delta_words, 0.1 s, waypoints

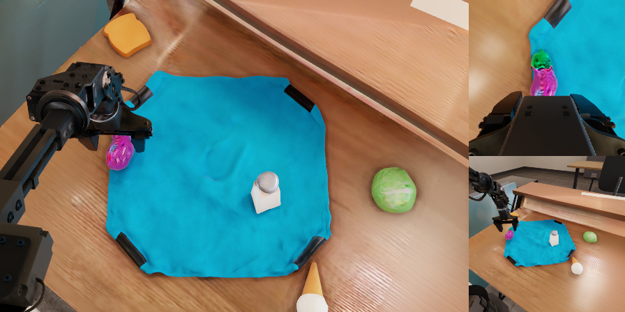R -153 691 303, 1 100 0, 100 -1 -3, 54. Camera 754, 0 93 38, 100 0 0

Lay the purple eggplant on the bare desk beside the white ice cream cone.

R left 1 down 4 cw 1 open 1
